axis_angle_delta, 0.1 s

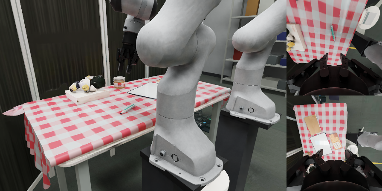R 342 -260 395, 5 -1 -100, -100 2 -5, 85. L 360 183 217, -3 33 -94, -99 -14 -2, 45. Camera -323 641 378, 72 -60 -33, -64 -77 0

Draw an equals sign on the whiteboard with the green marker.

right position: -0.1 0.1 1.0; rotation: 0.14 0.92 0.36 0.3
left position: 0.8 -0.4 -1.5; rotation: 0.79 0.11 0.60 3.4; gripper: 4.5
